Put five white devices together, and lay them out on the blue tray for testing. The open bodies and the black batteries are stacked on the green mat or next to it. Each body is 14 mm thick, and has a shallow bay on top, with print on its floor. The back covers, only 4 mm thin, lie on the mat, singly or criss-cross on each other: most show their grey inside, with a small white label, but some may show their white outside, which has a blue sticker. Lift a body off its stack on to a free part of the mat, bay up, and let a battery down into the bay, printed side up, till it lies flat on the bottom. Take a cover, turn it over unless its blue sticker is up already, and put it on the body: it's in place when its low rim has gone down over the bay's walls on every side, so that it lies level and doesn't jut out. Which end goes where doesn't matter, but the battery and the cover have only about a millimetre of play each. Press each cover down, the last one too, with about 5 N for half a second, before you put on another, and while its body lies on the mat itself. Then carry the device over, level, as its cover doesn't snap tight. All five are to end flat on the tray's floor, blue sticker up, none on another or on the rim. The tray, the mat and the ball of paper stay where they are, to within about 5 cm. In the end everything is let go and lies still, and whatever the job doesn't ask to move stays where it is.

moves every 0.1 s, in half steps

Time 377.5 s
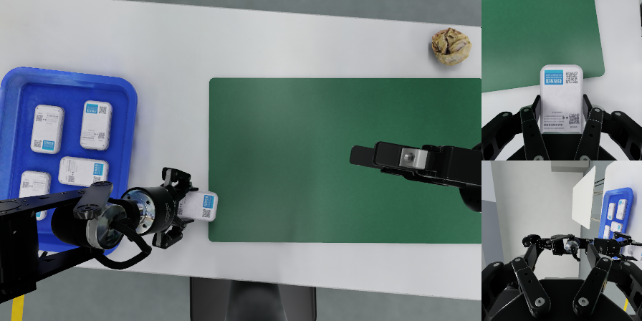C589 R528582253402505522495400501075e615554195 L473662230533594495516500599060e414555225

L404476494
L398476495500498500490
L412480496
L404480494
L398480493
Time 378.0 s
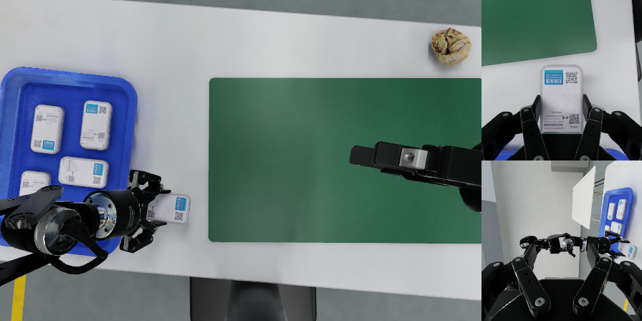C589 R528582253402505522495400501075e615554195 L461659229533594495515500599060e406549222

L410482494
L402482494
L396482493500498500490
L408484494
L398486495
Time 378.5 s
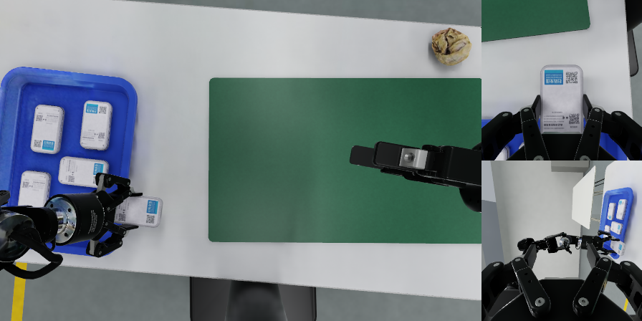C589 R528582253402505522495400501075e615554195 L448657228533594495515500599060e400544217

L392488495
L406490494
L398494495e468482457
L392496493e470486457
L406500492
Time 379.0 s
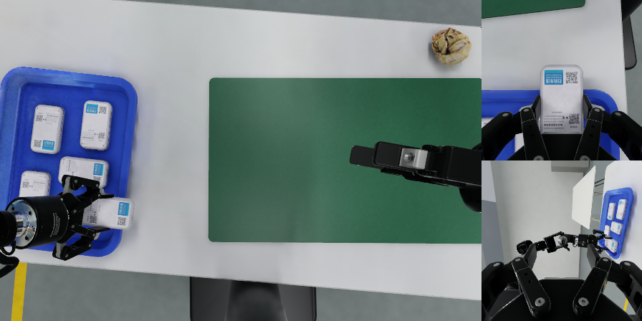C589 R528582253402505522495400501075e615554195 L434656227533594495514500599060e395540212

L404506492500498500490
L406510492
L410514494
L426512495
L440520495
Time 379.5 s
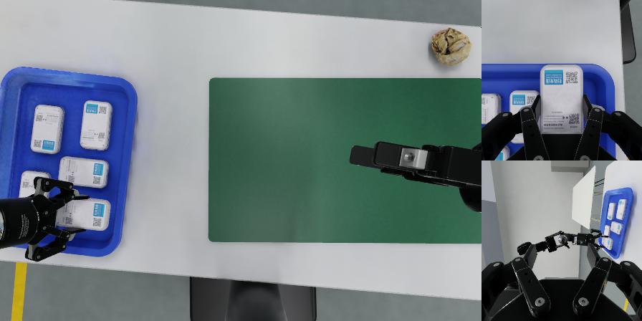C589 R528582253402505522495400501075e615554195 L422657227533594496513500599060e393540208

L452524496
L460528496
L470530495
L476528497
L480526499
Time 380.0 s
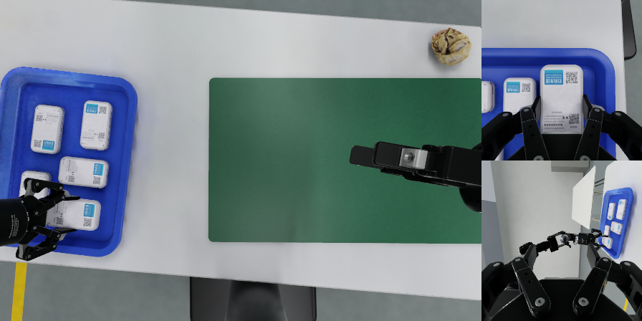C589 R528582253402505522495400501076e615554195 L415660226533594496513500599060e393543208

L484524499
L486524501
L488522501
L492516500
L496512500
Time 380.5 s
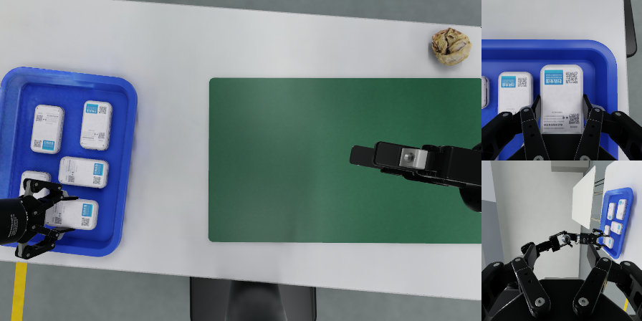C589 R528582253402505522495400501076e615554195 L413663226533594495513500599060e394546208

L498508502
L500506502
L502504502
L502502502
L502502502
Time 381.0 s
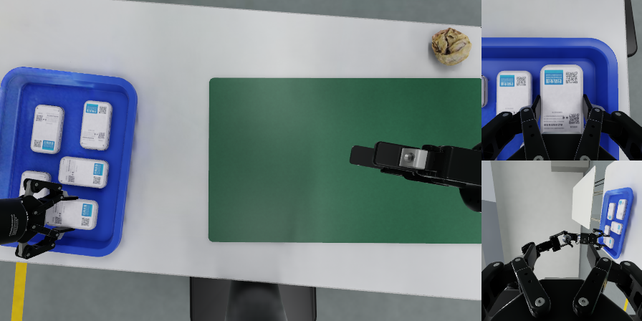C589 R528582253402505522495400501076e615554195 L413664226533594495513500599060e394546208

hold
hold
hold
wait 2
L500514500
L500530502
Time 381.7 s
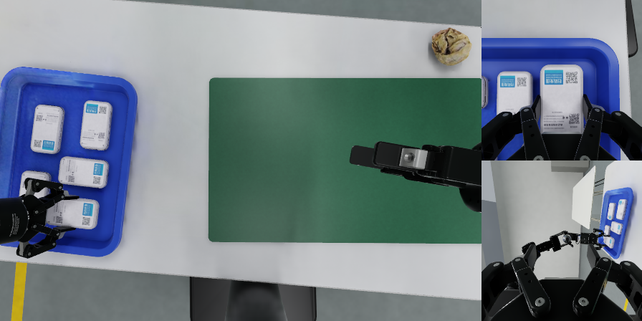C589 R528582253402505522495400501076e615554195 L413664226533594496513500599060e395547208

L500538502
L500542502
L500540500
L500540500
L500534500
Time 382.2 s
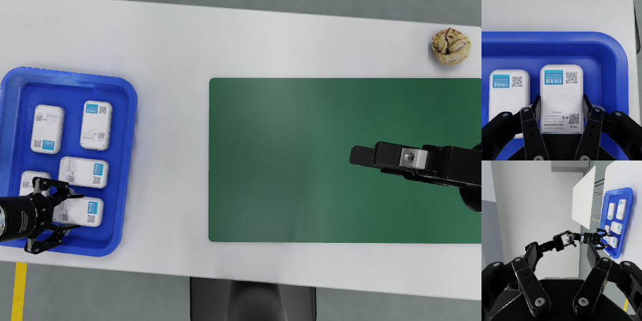C589 R528582253402505522495400501076e615554195 L413669226533594496513500599060e397552209

L500530500
L500522500
L500514500
L500510500
L500506498
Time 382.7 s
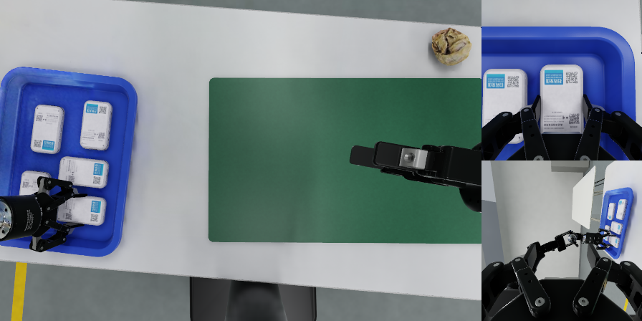C589 R528582253402505522495400501076e615554195 L413672226533594496513500599060e399555209

hold
hold
L500500500500500500514
L500500500500500500507
hold
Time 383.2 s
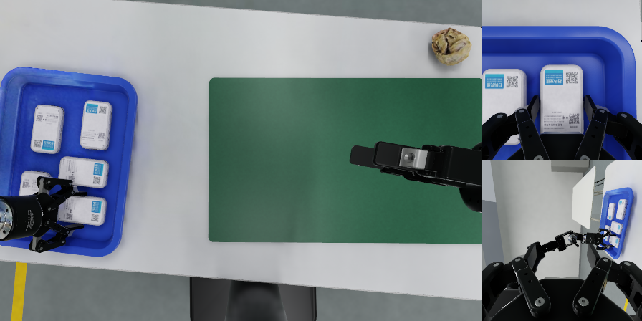C589 R528582253402505522495400501076e615554195 L413673226533594496513500599068e399556209

hold
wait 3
L498496500
L498494500
L498462500
L496428500
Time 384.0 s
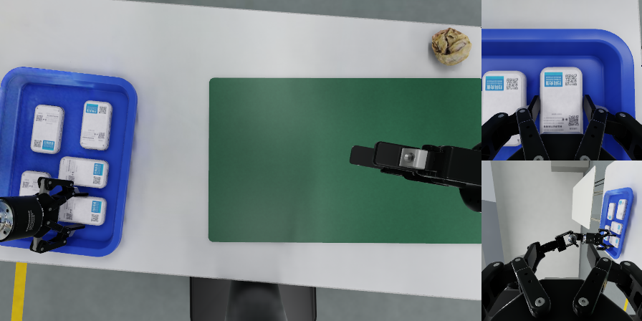C589 R528582253402505522495400501076e615554195 L414672226534594496513500599067e398554209

L494400502
L494380498
L496368498
L496362498
L498356498
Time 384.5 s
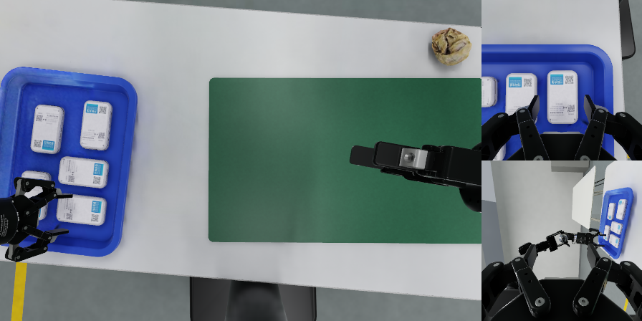C589 R528582253402505522495400501076e615554195 L413658226534594496513500599067e393541207

L498354496
L500386496
L500418496
L500448496
L498468496
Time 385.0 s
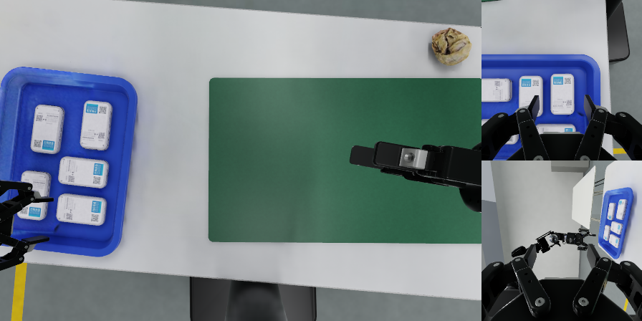C589 R528582253402505522495400501076e615554195 L413642226534594496513500599067e389529200

L498480496
L496488498
L496494498
L496498498
hold
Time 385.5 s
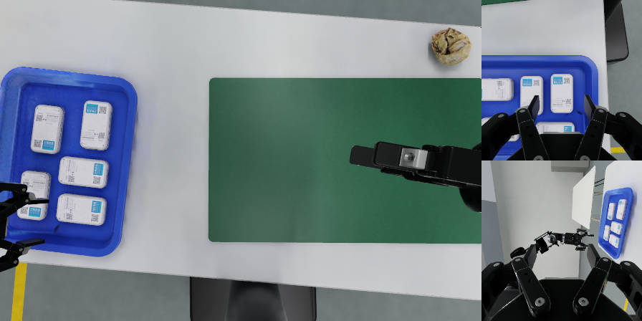C589 R528582253402505522495400501076e615554195 L413639226534594496513500599067e388527198

L498504500
L500506500
L500506500
L500506500
L502504500
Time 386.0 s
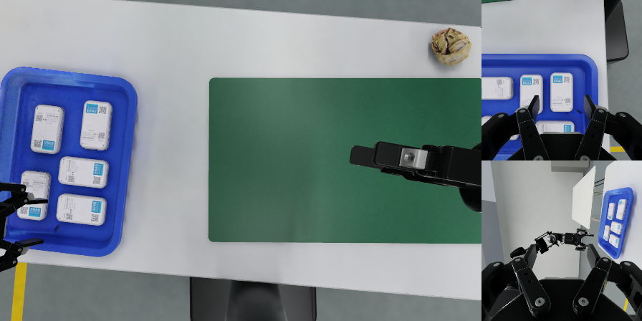C589 R528582253402505522495400501076e615554195 L412639226533594496513500599067e388527198

L504504500
hold
hold
hold
hold
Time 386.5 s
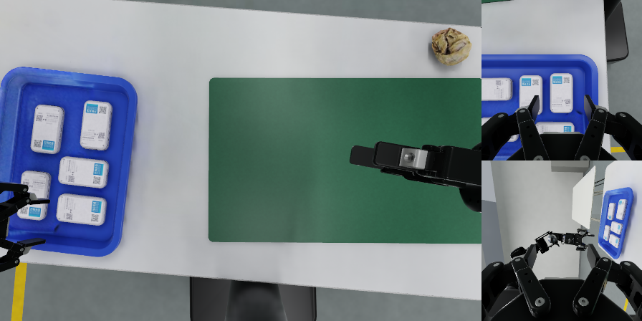C589 R528582253402505522495400501076e615554195 L413640226533594495513500599067e388527199

hold
hold
hold
hold
hold
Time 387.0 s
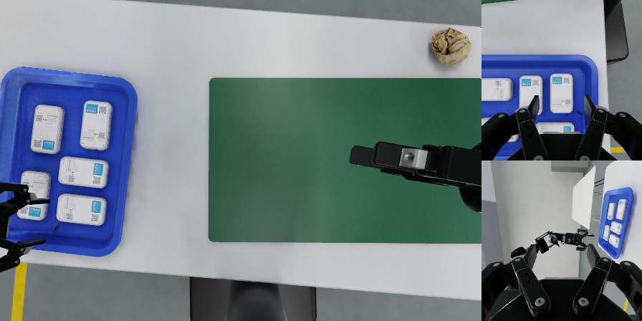C589 R528582253402505522495400501076e615554195 L413640226533594495513500599067e388527199

hold
hold
hold
hold
hold
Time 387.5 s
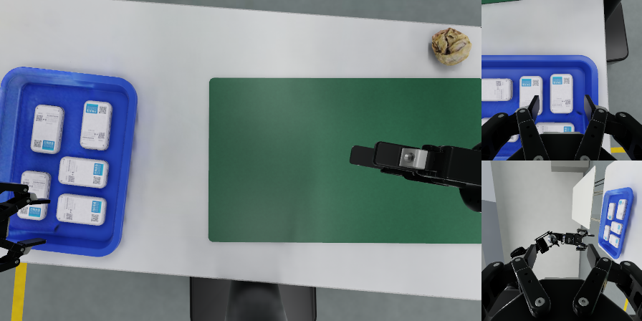C589 R528582253402505522495400501076e615554195 L413640226533594495513500599067e388527199

done
